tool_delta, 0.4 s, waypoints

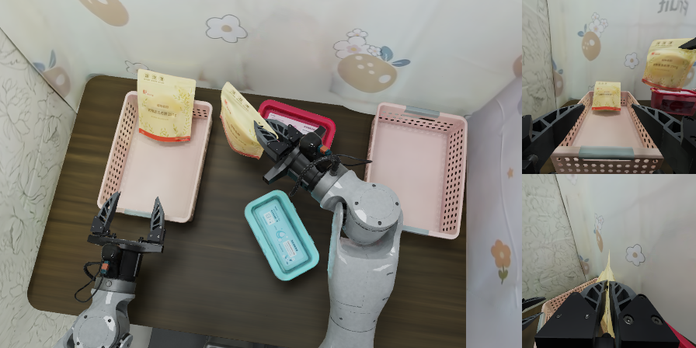R -1 691 279, -71 14 69, 70 19 68, 4. L -257 813 166, 15 5 99, 99 0 -15, 78. Camera 954, 0 96 26, 100 0 0

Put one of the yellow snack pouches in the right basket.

R500602375452509509496 L500500500500500500501
